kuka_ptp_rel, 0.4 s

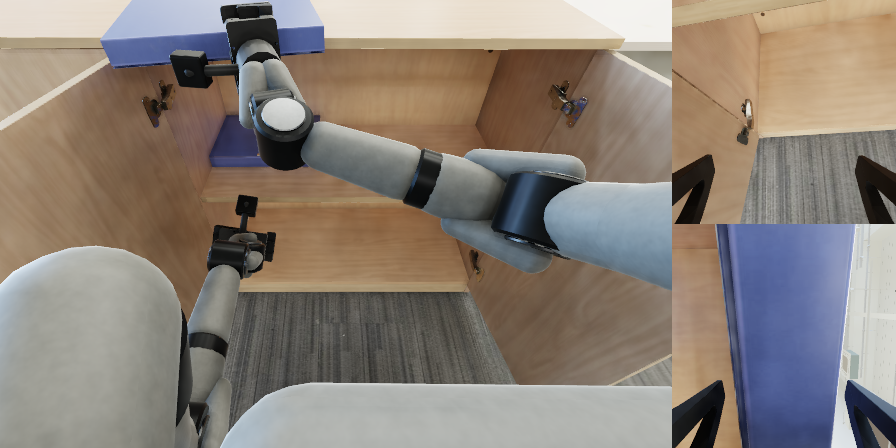R joints -47 -6 -61 -89 -58 54 -17, 627 204 19, 94 33 0, 0 0 100, 76. L joints 7 14 1 -98 1 40 -1, 584 279 -420, 73 11 -67, -1 -98 -18, 89. Torso joints 381. Base. Camera 67 61 208, 67 0 -74, 1 -100 0

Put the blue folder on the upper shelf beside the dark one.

R: PTP_REL {A1 -0.04, A2 0.04, A3 -0.31, A4 -0.39, A5 0.11, A6 0.91, A7 -0.57}
R: GRIP(23.5)
